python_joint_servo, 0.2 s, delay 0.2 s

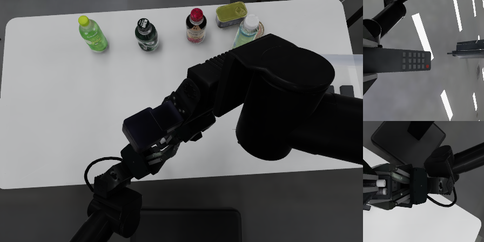R joints -90 -31 92 -106 -30 36 67, 385 31 315, -24 34 -91, 82 57 0, 10. L joints -2 18 -38 -74 -139 58 42, 386 40 279, 46 -68 57, 82 57 0, 38. Camera 304 1 853, 20 2 -98, 1 -100 -2
right.servo_j([-1.573, -0.538, 1.603, -1.857, -0.519, 0.631, 1.165])
right.gripper.move(0.010)
left.servo_j([-0.038, 0.312, -0.657, -1.286, -2.432, 1.008, 0.725])
left.gripper.move(0.038)

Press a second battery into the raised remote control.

right.servo_j([-1.573, -0.536, 1.605, -1.856, -0.517, 0.629, 1.165])
right.gripper.move(0.022)
left.gripper.move(0.022)
